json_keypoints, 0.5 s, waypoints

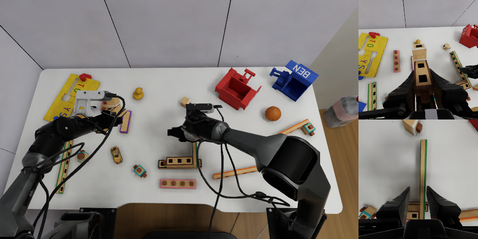R 290 -7 67, 19 3 -98, -1 -100 -3, 41. L 319 260 191, 56 -22 -80, -11 -97 20, 31. Camera 12 8 854, 40 3 -92, 0 -100 -4
{"right": {"points": [266.5, -10.4, 184.7, 290.0, 23.4, 68.0, 289.2, -37.2, 66.0]}, "left": {"points": [251.5, 287.4, 286.4, 315.8, 235.4, 195.7, 321.2, 285.4, 185.5]}}

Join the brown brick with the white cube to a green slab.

{"right": {"points": [270.6, -18.5, 157.2, 291.5, 10.8, 38.9, 291.8, -48.6, 39.1]}, "left": {"points": [251.9, 286.5, 287.2, 317.8, 250.3, 193.1, 320.0, 269.8, 189.3]}}
